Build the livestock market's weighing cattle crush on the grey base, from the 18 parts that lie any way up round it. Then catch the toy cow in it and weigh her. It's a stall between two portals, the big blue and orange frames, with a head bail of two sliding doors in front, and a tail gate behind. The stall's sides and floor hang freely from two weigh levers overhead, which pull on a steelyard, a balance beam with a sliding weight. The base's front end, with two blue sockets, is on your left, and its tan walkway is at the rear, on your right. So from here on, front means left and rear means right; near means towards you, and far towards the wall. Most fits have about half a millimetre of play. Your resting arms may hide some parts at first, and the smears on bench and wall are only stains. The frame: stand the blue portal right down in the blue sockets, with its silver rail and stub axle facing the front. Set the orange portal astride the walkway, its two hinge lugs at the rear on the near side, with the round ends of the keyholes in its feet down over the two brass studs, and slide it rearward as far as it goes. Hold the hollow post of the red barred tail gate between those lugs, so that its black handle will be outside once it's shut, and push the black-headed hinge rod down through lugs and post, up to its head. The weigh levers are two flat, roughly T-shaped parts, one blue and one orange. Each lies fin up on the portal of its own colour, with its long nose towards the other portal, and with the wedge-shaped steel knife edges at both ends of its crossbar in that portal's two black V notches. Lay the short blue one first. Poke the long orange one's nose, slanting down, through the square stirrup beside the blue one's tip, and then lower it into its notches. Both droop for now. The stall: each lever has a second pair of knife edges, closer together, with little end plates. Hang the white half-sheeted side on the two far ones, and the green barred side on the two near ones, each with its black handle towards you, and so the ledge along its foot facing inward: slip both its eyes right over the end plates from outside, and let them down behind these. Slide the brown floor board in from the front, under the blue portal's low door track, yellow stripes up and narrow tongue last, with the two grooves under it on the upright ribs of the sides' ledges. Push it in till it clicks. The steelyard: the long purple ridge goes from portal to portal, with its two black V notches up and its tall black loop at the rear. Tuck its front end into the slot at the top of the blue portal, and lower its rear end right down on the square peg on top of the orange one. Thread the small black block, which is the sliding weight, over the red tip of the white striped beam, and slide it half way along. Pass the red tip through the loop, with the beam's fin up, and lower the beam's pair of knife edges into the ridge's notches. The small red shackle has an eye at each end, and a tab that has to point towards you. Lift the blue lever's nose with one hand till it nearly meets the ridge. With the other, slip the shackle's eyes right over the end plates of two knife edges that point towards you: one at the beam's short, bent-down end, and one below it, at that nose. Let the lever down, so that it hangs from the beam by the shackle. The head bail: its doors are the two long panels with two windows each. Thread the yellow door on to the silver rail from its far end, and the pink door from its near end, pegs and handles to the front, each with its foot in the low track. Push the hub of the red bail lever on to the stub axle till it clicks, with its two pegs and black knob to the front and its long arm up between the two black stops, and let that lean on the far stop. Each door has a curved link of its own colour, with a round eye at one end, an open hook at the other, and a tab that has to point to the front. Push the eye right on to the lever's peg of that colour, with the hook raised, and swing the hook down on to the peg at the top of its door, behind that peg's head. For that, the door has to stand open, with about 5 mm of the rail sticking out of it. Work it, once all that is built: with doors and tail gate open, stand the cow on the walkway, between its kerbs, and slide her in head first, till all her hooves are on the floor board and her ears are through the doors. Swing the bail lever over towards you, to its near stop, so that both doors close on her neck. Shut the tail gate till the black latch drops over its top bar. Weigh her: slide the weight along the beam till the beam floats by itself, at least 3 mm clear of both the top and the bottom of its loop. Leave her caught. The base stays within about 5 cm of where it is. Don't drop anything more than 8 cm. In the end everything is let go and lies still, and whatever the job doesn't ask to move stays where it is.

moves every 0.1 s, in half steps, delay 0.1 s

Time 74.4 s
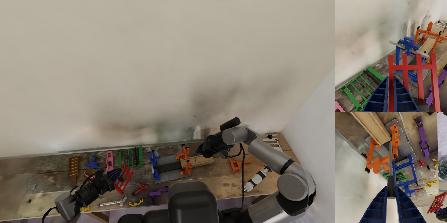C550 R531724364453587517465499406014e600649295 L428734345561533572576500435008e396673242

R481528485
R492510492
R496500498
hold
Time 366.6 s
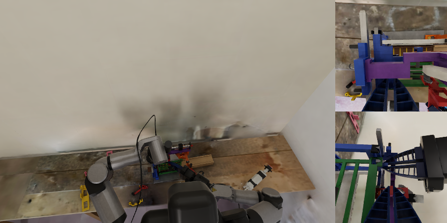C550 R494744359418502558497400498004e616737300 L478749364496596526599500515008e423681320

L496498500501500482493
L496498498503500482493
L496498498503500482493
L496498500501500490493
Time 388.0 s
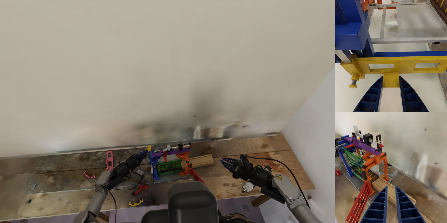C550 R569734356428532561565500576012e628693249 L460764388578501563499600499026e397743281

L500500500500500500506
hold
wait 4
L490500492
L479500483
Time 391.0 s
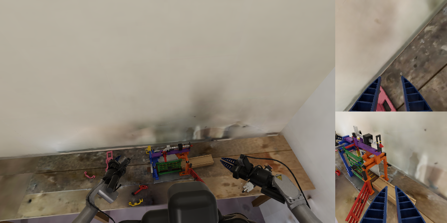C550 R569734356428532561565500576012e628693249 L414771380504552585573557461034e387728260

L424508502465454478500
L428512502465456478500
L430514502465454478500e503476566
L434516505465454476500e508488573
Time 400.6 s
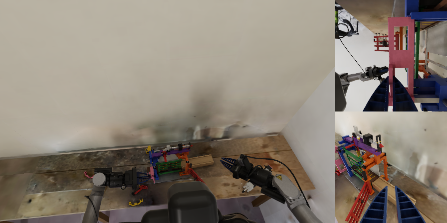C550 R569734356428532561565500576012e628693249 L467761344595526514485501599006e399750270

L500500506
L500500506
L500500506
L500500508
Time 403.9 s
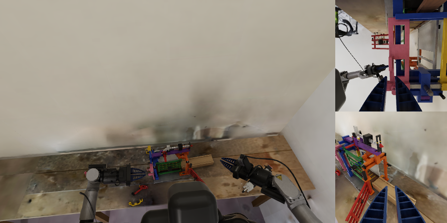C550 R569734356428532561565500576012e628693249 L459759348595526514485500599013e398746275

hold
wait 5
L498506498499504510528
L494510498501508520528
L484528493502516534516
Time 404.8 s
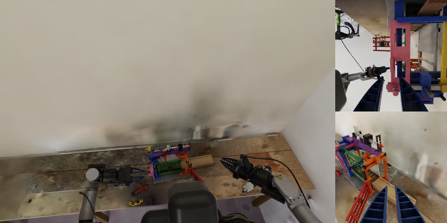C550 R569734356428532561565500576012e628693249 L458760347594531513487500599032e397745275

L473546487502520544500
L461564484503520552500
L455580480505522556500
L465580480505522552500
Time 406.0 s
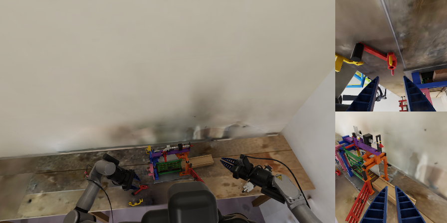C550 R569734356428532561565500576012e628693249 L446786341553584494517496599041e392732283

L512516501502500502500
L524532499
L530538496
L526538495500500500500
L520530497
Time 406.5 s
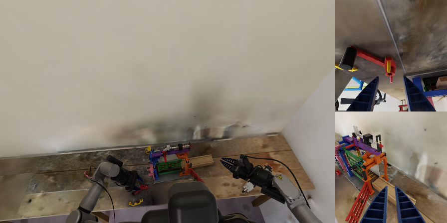C550 R569734356428532561565500576012e628693249 L450792341552585495516495599041e393735283

L514520497
L508510498
L502504498
hold
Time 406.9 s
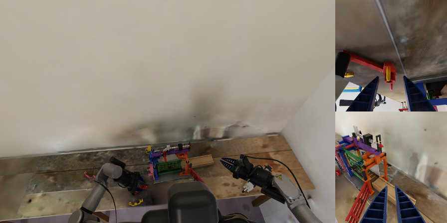C550 R569734356428532561565500576012e628693249 L452796341552585495517495599041e394737283

hold
L502502498500500500460
L502500498500500500460
L500500500500500500474
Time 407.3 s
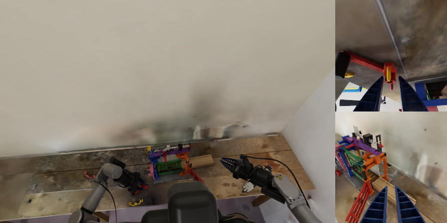C550 R569734356428532561565500576012e628693249 L452796340552585495517495599022e394737283

L500500500500500500483
L500500500500500500483
L500500500500500500483
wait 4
L500482500
L500464500
L498460508518496507490
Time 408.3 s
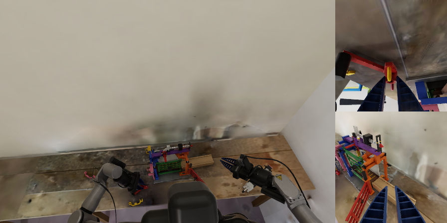C550 R569734356428532561565500576012e628693249 L453794340553585495516496599017e394736282

L495466514533494514490
L491472512545496520490
L489472515553496525490
L481474529557500525490
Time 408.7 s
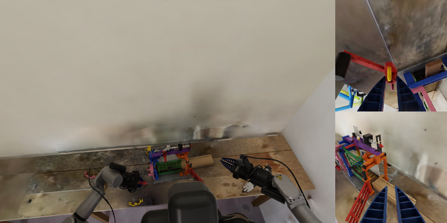C550 R569734356428532561565500576012e628693249 L451787344542588521514471595017e389731274

L472478545557504527490
L463484558557508527490
L459488564557512527490
L461494552555514527490
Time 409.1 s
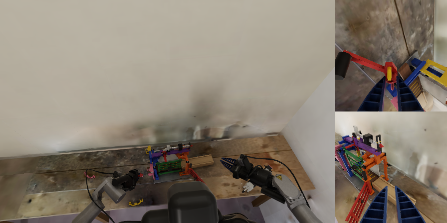C550 R569734356428532561565500576012e628693249 L444782356527578557527437573017e388730263

L468494538553516527490
L479486517551520529490
L484478505551522529490
L496466492549526528490
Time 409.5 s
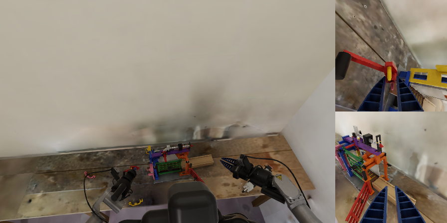C550 R569734356428532561565500576012e628693249 L439778364523554581551423537017e391735250

L501458486545528530490
L509448482543530530490
L515442483542534532490
L512448491540536534490
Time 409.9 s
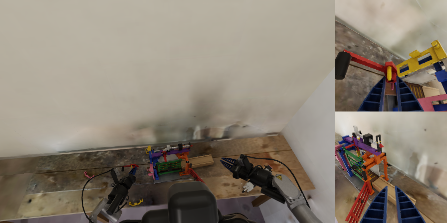C550 R569734356428532561565500576012e628693249 L441767361534530589572430496017e393731240

L506456498538538534490
L500466508534542536490
L497474514532544538490
L497476518528546537490
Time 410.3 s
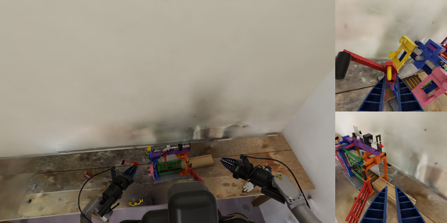C550 R569734356428532561565500576012e628693249 L443758361554516582579456456017e388721245

L497478518526546537490
L499480516522546535490e488466572
L501482514516544533490e494476570
L501484514513540529490
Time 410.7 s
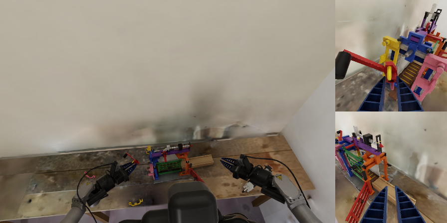C550 R569734356428532561565500576012e628693249 L443755363575520562565485426017e384713259

L503484512511536527490
L505486510507534526490
L505486510505534524490
L507488510503536524490
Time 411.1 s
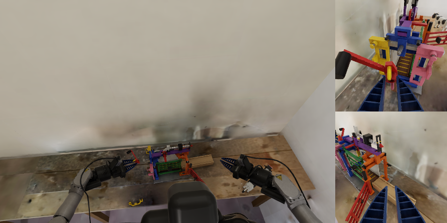C550 R569734356428532561565500576012e628693249 L444753364585534541544500410017e385711272

L512488509501536524490
L512486509499532520490
L514488509497528518490
L527492511499514510490
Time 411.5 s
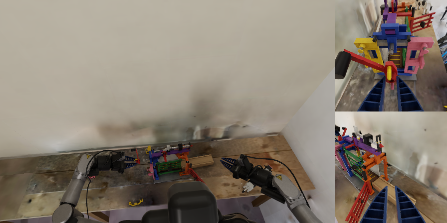C550 R569734356428532561565500576012e628693249 L446753364585548519520503402017e388712285

L543492512
L528498503
L510498501
hold
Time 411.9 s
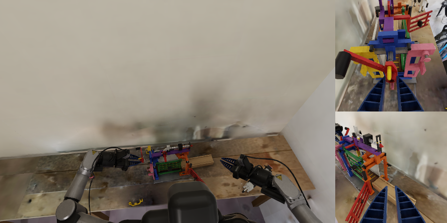C550 R569734356428532561565500576012e628693249 L451752366585550516516503401017e389713289

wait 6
L504500502
L506500502
L508498500
L508498500502500500490
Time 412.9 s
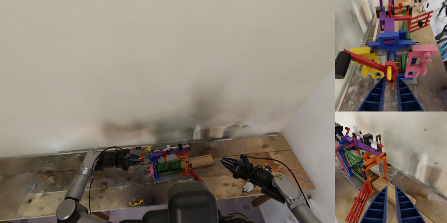C550 R569734356428532561565500576012e628693249 L452752366585550516517504401017e390713290

L508500500
hold
L502500500
L504500500
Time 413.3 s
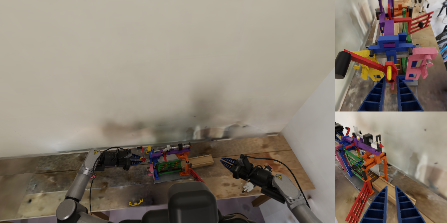C550 R569734356428532561565500576012e628693249 L453751366585550517516505401017e390713290

L508500500
L508500500
L508500500
L508500500
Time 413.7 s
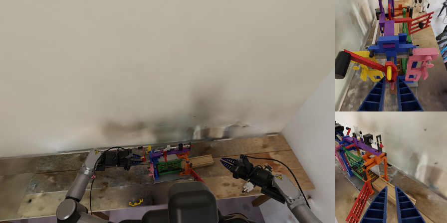C550 R569734356428532561565500576012e628693249 L455751366585550517517504401017e390713290

L508500500
L508500500
L508500500
L508498502
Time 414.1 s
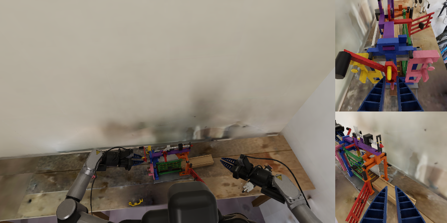C550 R569734356428532561565500576012e628693249 L456752367585550517517505402017e390713290

L506500502e500490502
L500500500
L500500500
hold
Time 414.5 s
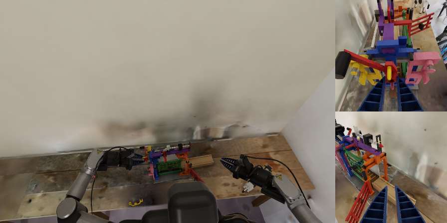C550 R569734356428532561565500576012e628693249 L457752367585550516516504401017e390712290

hold
L502500500
L506500500
L508500502
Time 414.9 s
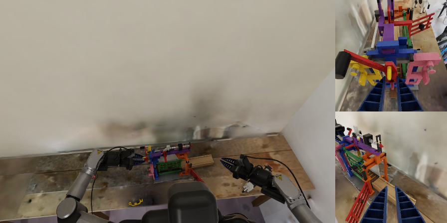C550 R569734356428532561565500576012e628693249 L458752367585550517517504401017e390712290

L508500502
L506500500
L506500500
L506500502
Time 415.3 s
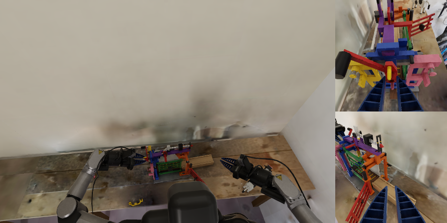C550 R569734356428532561565500576012e628693249 L459752367585550517517505401017e390712291

L508500502
L508500502
L506500500
hold
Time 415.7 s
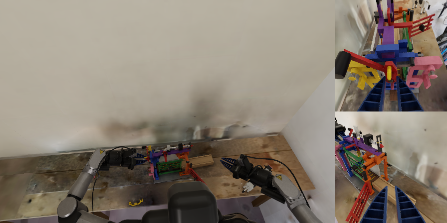C550 R569734356428532561565500576012e628693249 L460752367585550516516505401017e390712291

hold
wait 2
L500500500500500500514
L500500500500500500508
L500500500500500500505
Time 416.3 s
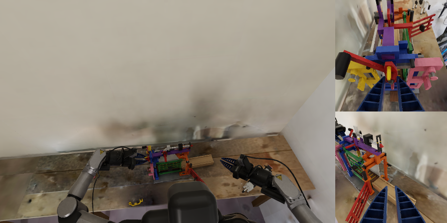C550 R569734356428532561565500576012e628693249 L460752367585550517516505401023e390712291

hold
hold
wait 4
L488494497
L478486497
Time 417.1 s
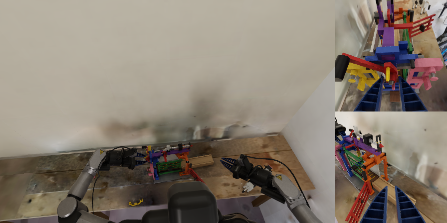C550 R569734356428532561565500576012e628693249 L460751367585550516516505401025e390712291

L462480496
L456476494
L470486496
L490496499
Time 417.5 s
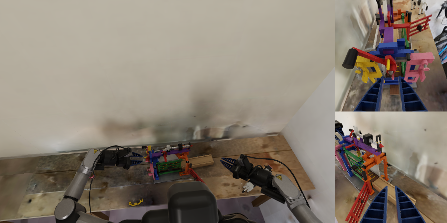C550 R569734356428532561565500576012e628693249 L454747366585550516516505401025e389710289

hold
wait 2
L498500500503494488505
L498500500503488478505
L496506494502478468500
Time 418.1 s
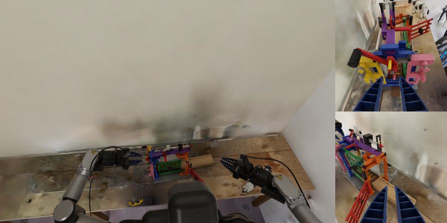C550 R569734356428532561565500576012e628693249 L453746366587545520519505402028e388710287

L496504492502472460500
L491512488496470460500
L489510485496470460500
L489510483494468460500
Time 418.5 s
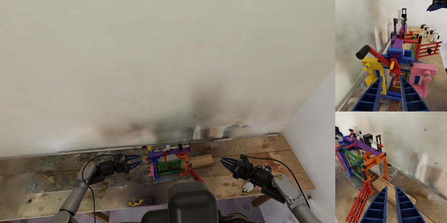C550 R569734356428532561565500576012e628693249 L452746365591519538539499408029e386716275

L489514481490466457500
L485516477486464455500
L481518473484460453500
L477518471480458455500
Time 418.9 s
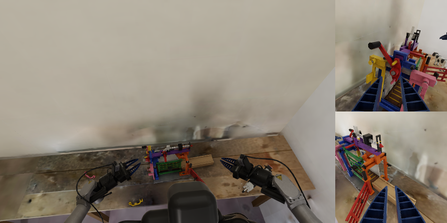C550 R569734356428532561565500576012e628693249 L450748362580495560558478422029e387725260

L476520469476460455500
L476520467474460455500
L474522465472460455500
L474526463468462456500
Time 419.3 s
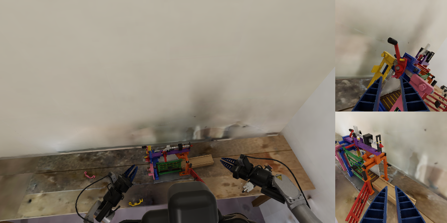C550 R569734356428532561565500576012e628693249 L445751356554485583565445447029e395735239

L472530463466462458500
L466540462464464460500
L460550464462466460500
L452568466460468460500
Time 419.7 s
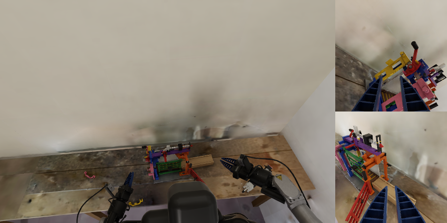C550 R569734356428532561565500576012e628693249 L438759349527496596553417482029e409739221

L446582465460470460500
L442586465456474462500
L440582463454478462500
L440566465454480464500
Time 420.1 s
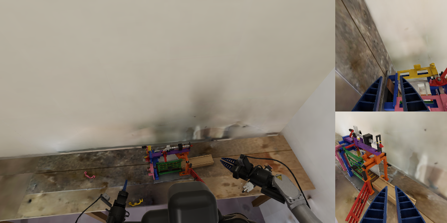C550 R569734356428532561565500576012e628693249 L427777341509523597526405520029e417737212

L440558465454484464500
L450532467454488464500
L458520468450490465500
L484498467452494466500
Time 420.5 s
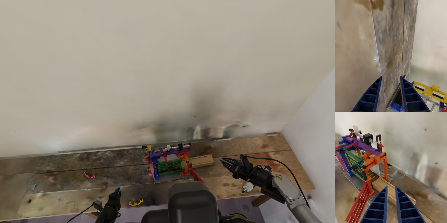C550 R569734356428532561565500576012e628693249 L416787334510553584494416554029e408725214

L504488464452498464500
L532486456452502462500e443378561
L549486448452504462500e468426546
L563492445452508460500
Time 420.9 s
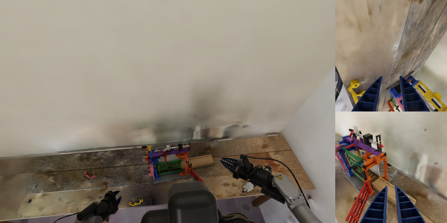C550 R569734356428532561565500576012e628693249 L420785325528574561472446579029e395705225

L569494449456510458500
L554502463460514458500
L537512474464516460500
L521512487474512469500
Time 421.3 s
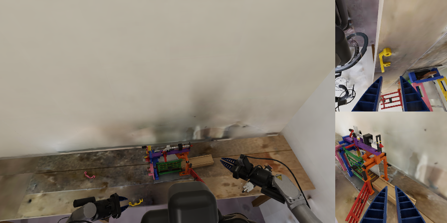C550 R569734356428532561565500576012e628693249 L433785315557576531469485594029e390702234

L510512495481510477500
L504506500491506490500
Le498512506
Le500512496
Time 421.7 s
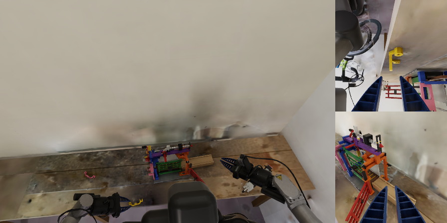C550 R569734356428532561565500576012e628693249 L435787313568571519473500596029e386704244

hold
hold
hold
L514514503
L528526505
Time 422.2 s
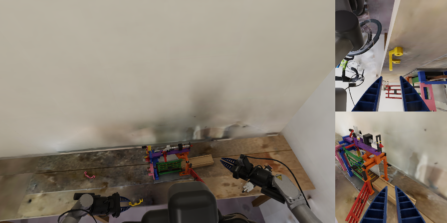C550 R569734356428532561565500576012e628693249 L436787314568571519473499596029e386705244

L534530506
L532530508
L524522505
L518514503
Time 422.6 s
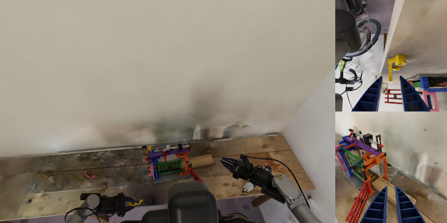C550 R569734356428532561565500576012e628693249 L441793315568571519473500596029e385707248

L508506502
hold
hold
hold
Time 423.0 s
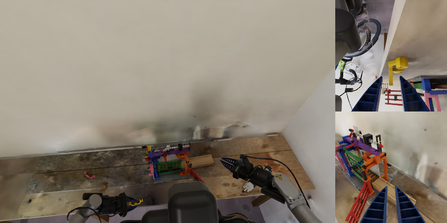C550 R569734356428532561565500576012e628693249 L443795315568571519473500596029e385708249

hold
L500500500500502500470
L500500500500500500470
L500500500500500500485
L500500500500500500495
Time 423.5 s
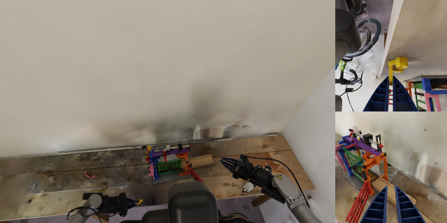C550 R569734356428532561565500576012e628693249 L443794316568571519474499596005e385708249

L500500498500500500495
L500500498500500500495
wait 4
L500484500
L500466500
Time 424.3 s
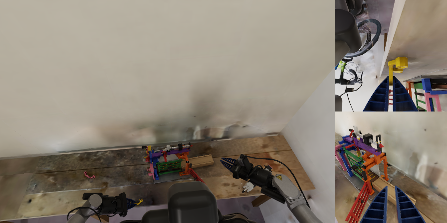C550 R569734356428532561565500576012e628693249 L443794315568571519474499596005e385708249

L500456506494486494495
L499454512489472487495
L495448526483460479495
L492442538481452473495
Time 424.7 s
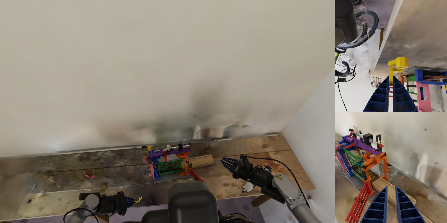C550 R569734356428532561565500576012e628693249 L443785318570567525460507592005e386704245

L485440551481450471495
L485440559480452469495
L483440567480454467495e502514496
L480442571480456465495e500516500
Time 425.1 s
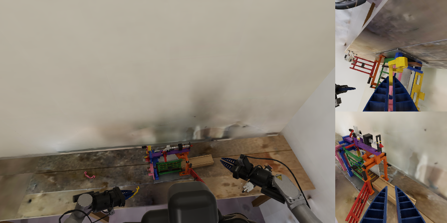C550 R569734356428532561565500576012e628693249 L441772328572556540436533569006e387704242

L482438581482458463495
L484442583482458461495
L486446581482460459495
L488448581480464457495
